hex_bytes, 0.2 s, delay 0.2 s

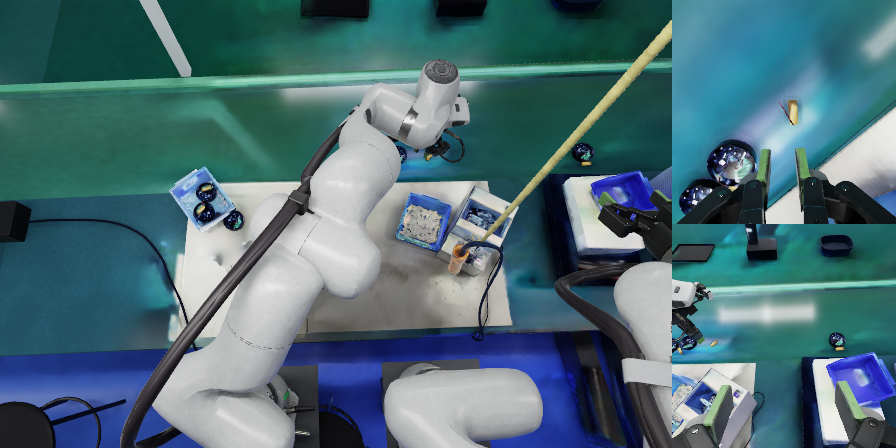R 527 734 306, -4 56 83, 100 1 4, 91. L 224 1052 578, 6 100 2, 77 -3 -64, 26. Camera 1114, -2 95 33, 100 2 0

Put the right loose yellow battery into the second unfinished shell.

80080080080080080000582D8208097FD7F5809B7B
